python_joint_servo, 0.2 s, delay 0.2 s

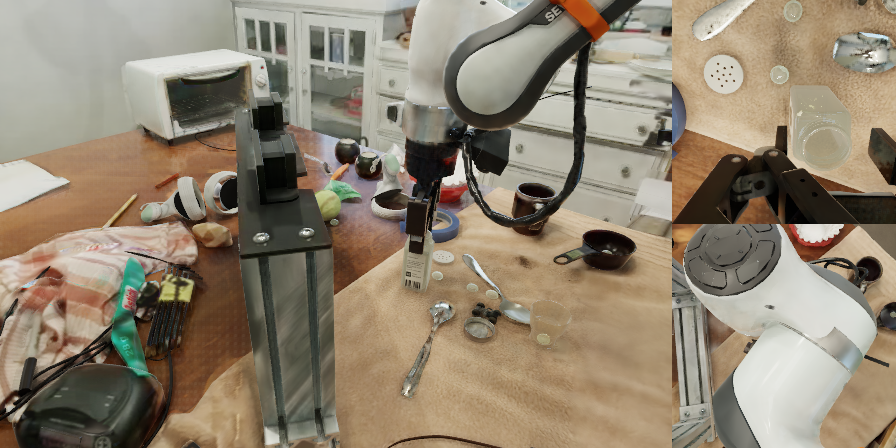R joints -8 18 5 -121 -2 139 -11, 577 -20 97, 0 2 -100, -17 99 2, 63. Camera 391 552 474, 44 -74 -51, -86 -51 0
arm.servo_j([-0.135, 0.314, 0.095, -2.114, -0.027, 2.420, -0.194])
arm.gripper.move(0.063)

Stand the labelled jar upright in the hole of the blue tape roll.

arm.servo_j([-0.119, 0.333, 0.080, -2.110, -0.064, 2.438, -0.156])
arm.gripper.move(0.062)
